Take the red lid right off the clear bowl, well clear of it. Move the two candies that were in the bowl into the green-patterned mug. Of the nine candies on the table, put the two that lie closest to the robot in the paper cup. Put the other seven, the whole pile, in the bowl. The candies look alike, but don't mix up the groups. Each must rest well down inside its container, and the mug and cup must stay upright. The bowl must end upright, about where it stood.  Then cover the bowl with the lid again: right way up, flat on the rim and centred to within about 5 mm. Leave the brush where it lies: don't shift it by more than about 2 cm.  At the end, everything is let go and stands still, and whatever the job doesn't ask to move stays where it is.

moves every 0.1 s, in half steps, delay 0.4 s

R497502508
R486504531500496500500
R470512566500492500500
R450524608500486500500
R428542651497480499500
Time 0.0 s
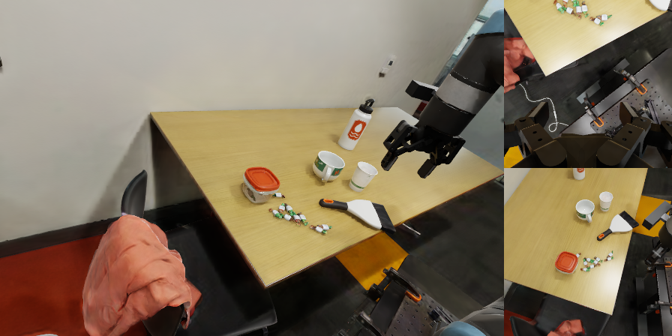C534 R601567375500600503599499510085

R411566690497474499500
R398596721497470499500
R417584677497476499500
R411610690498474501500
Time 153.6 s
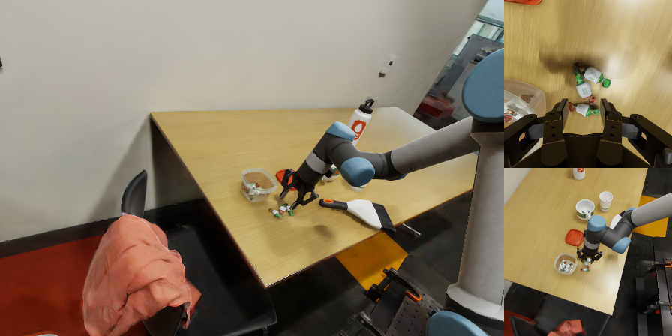C534 R577654436482598498572512431040

R497526499
R497522499
R497516499
R497510499
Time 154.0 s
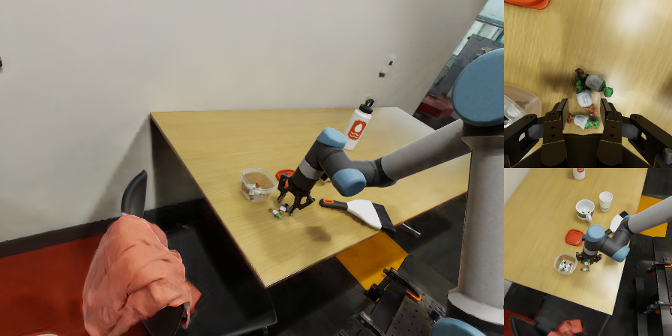C534 R577658437490599507575512435040

R497504499
hold
R497500499500500500461
R497500499500500500461
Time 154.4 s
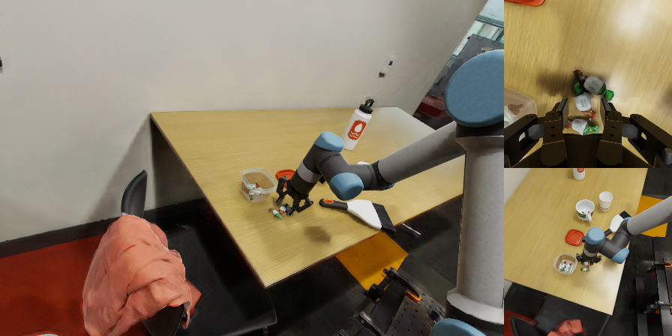C534 R577661437491599507575512435040

R498500501500500500461
hold
R499498503500500500474
R501498502500500500481
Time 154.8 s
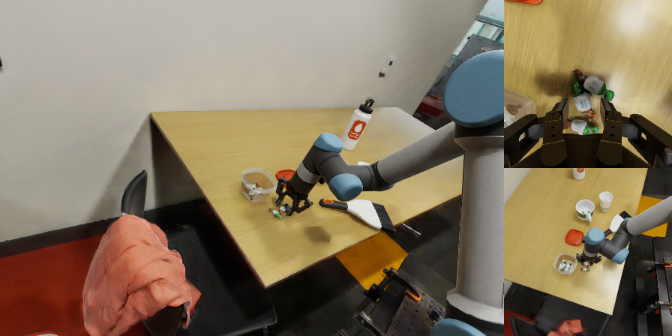C534 R577662437491599507575512435040

R501498502500500500481
R501498502500500500481
hold
hold
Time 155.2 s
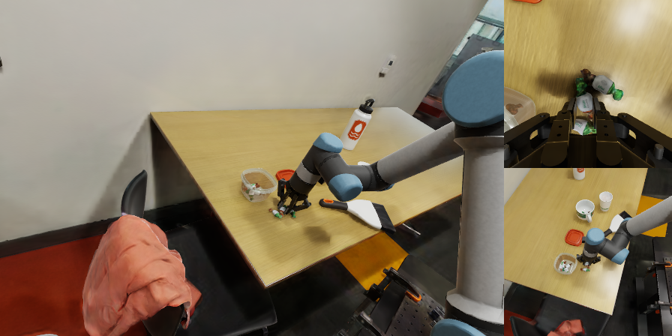C534 R576662437491599507575512435019

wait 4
R500488500
R500474500
R498458501
R500444500
R500452500
R500464500
R498478501
R498488501
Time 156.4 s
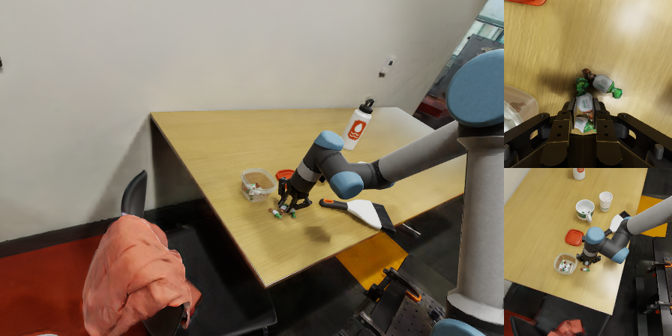C534 R576660437491599507575512435019

R498494501
hold
hold
hold
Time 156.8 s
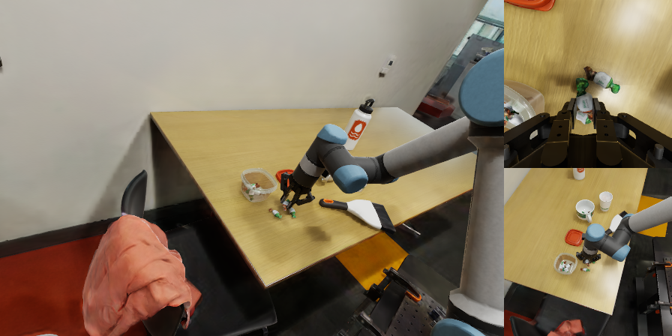C534 R576654437491599507575512435019

R500504500
R500504500
R500504500
R499504498
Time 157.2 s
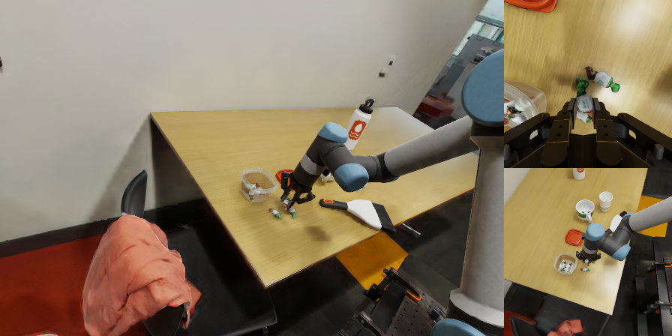C534 R576654437491599507575512435019

R499504498
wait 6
R500476500
R498452501
R484424513499490496490
R466404524496480491490
R444398539493472488490
R427398550492464486490
R413402558492462484490
R406406561492460484490
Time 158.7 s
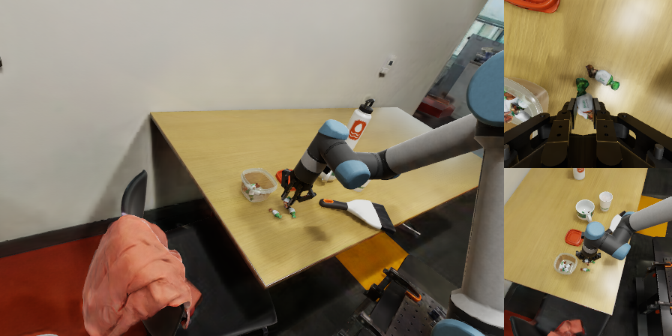C534 R576650437491599507576511436019

R419440551493468488490
R436470540494478491490
R452500530496486495490
R464518523497494499490
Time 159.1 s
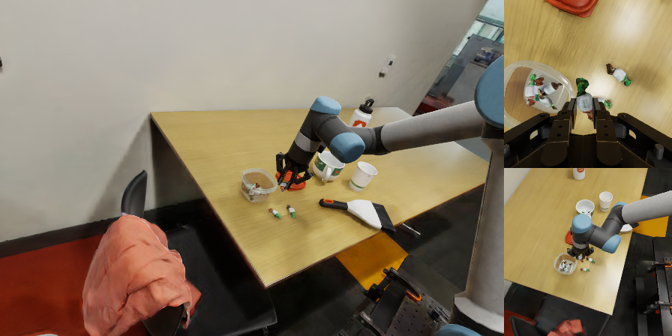C534 R568639443496600503584505446019

R469530521
R476528516
R478530515
R478530515
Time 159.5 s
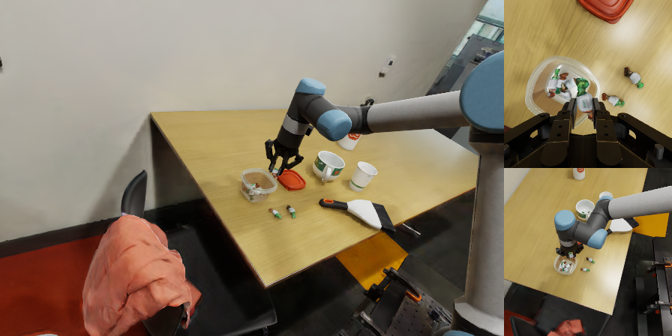C534 R560633448500600500589500455019

R476532516
R474534517
R473536519
R476530516
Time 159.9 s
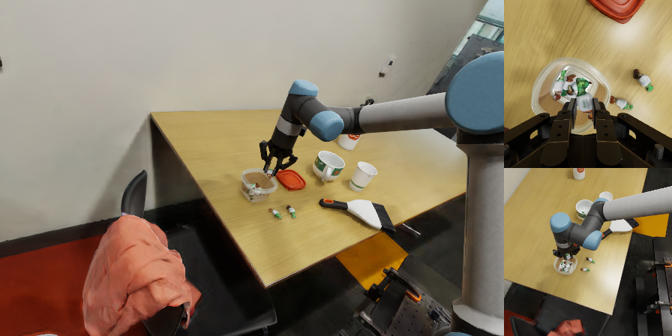C534 R556637450500600499590500456019

R483534511
R490538506
R493542505
R497546503
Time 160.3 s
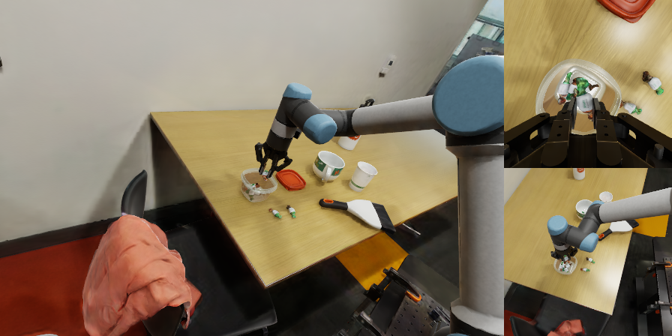C534 R553641452500600499590499456019

R498544501
R498542501
R499536498
R501532497
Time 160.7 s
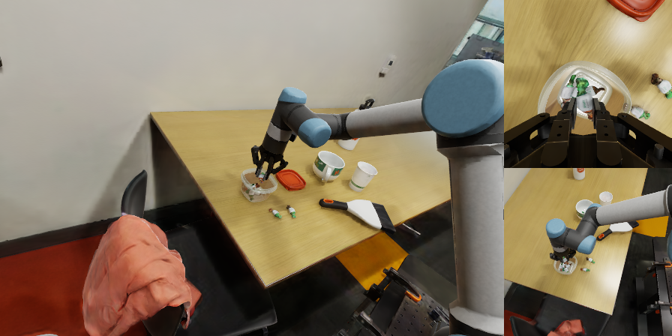C534 R552645453500600499590500456019

R501524497
R501516497
R501510497500500500514
R501508497500500500511
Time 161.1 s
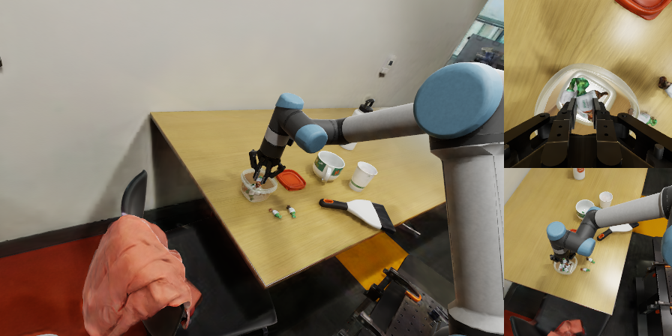C534 R552650454500600500590500456019

R504482494500500500511
R508456493499500498511
R539426478499482498507
R568400465500466500500
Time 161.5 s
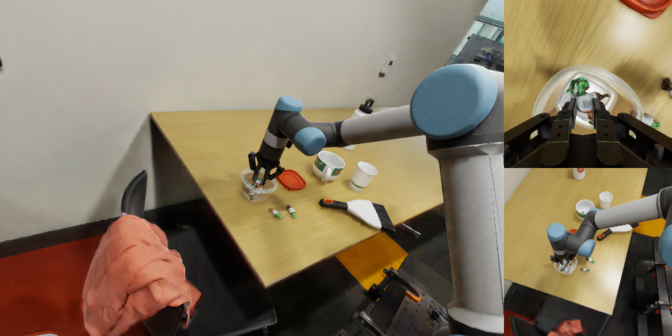C534 R551652454500600500590500456019

R597390451500450500500
R618386440500438500500
R599412450500450500500
R571438463500464500500
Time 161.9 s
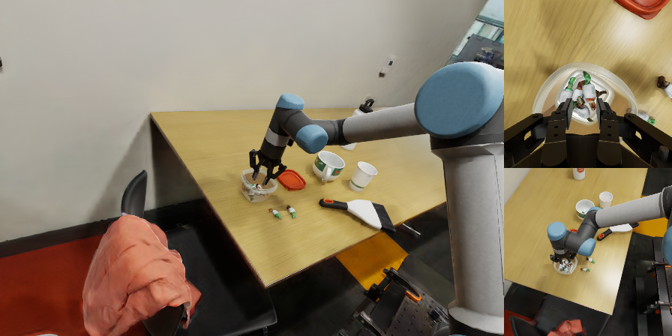C534 R553648453500600500591500458030

R543464479500480500500
R523480489500490500500
R513488495
R507492497
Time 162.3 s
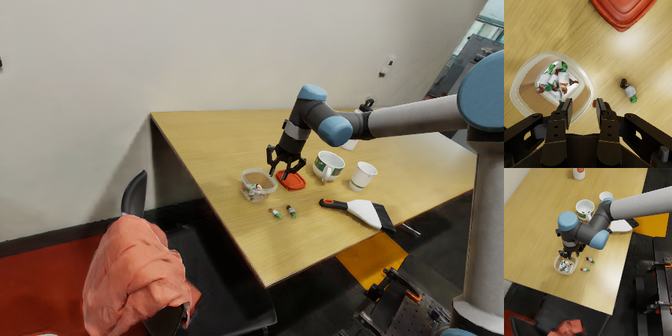C534 R563637448500600500597500476031

R504494499
R503496501
hold
hold
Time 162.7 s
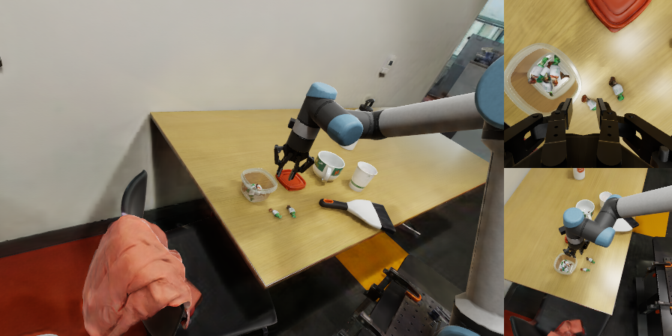C534 R568633445500600500599500484031

hold
hold
R502508499500496500500
R516524496500486500500
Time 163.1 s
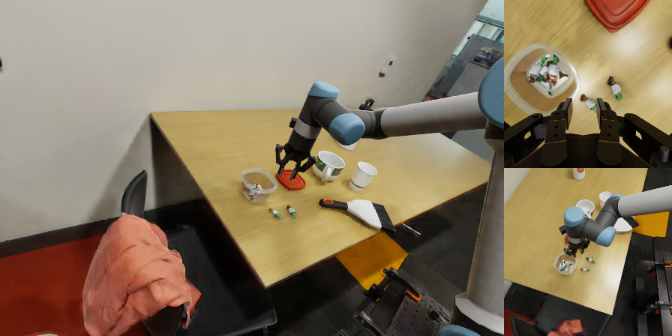C534 R569632445500600500599500485031

R534546489500470500500
R556570478500454500500
R575588466500440500500
R586598457500432500500
R589598452500430500500
R580588453500436500500
R564570460500450500500
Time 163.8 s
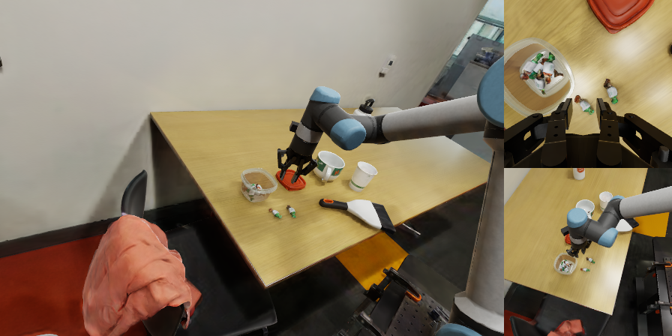C534 R572636444500600500600500495031

R544548470500466500500
R526532479500480500500
R515520488497490499500
R506512493
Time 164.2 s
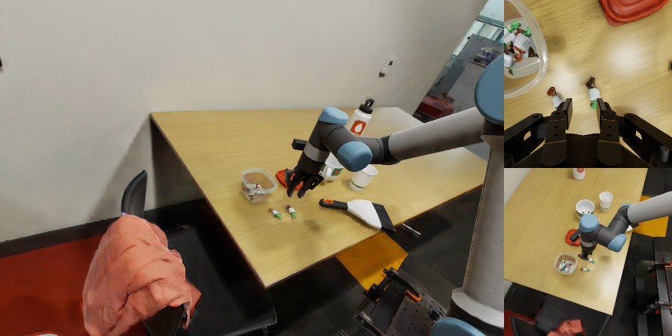C534 R582647440500600500598500522031

R502508495
R503508497
R501506497
hold
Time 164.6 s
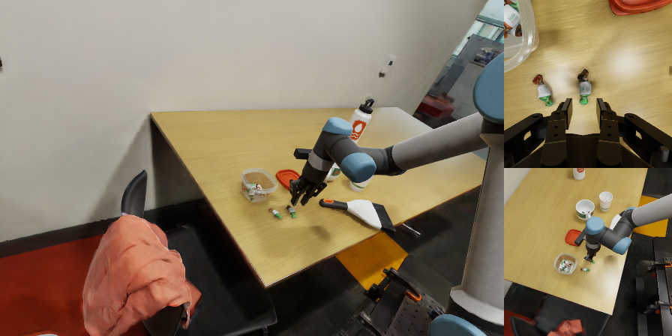C534 R586651437500600501595500533031

hold
hold
hold
hold
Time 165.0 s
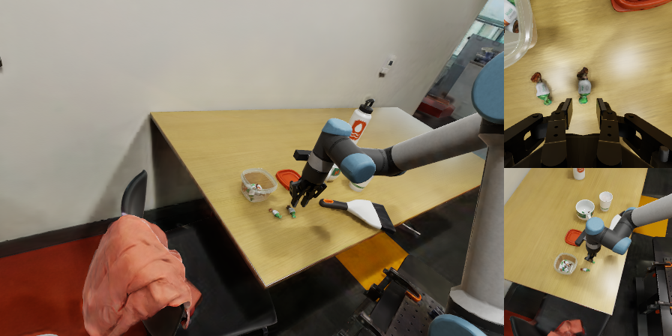C534 R586652436500600499594500533031

hold
R497508508503496501500
R494518513503494501500
R492528518503490501500
R492534523500488500500
R491534521500488500500
R494532517500492500500
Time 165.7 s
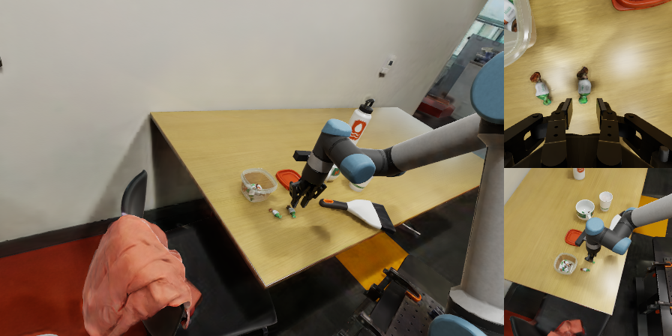C534 R586652436501600499594500534031

R496532512
R497530508
R498528505
R497524503
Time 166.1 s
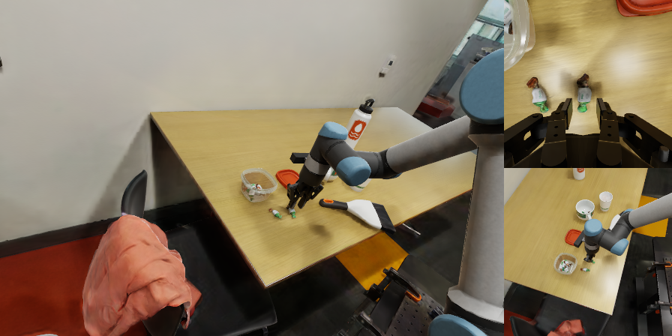C534 R585656439500600500593500538031

R499522503
R499514503
R499510503
R499504503
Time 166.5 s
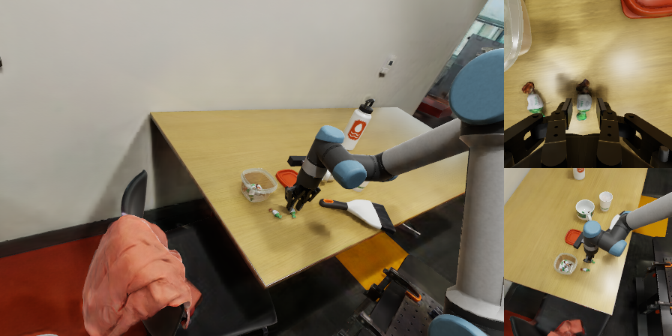C534 R585659439501600499592500539031

hold
R498500501500500500470
R498500501500500500470
R498500501500500500470
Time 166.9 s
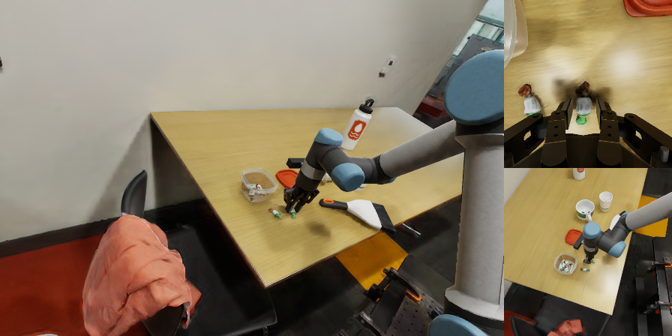C534 R585662439500600500592500539031

hold
R500500500500500500482
R500500500500500500482
R500500500500500500482
